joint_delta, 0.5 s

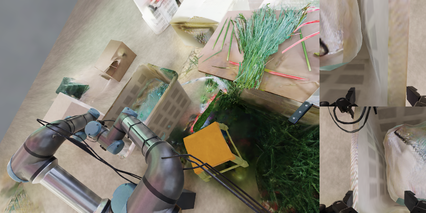R joints 156 -22 34 -126 -77 186, 224 663 417, -4 45 -89, 88 -40 -25, 87. L joints 145 -47 90 -141 -89 -11, 293 968 323, 6 12 -99, -91 41 -1, 87. Camera 158 -208 1134, 31 61 -73, 24 -79 -56

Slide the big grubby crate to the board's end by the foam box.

R544536443512483541501
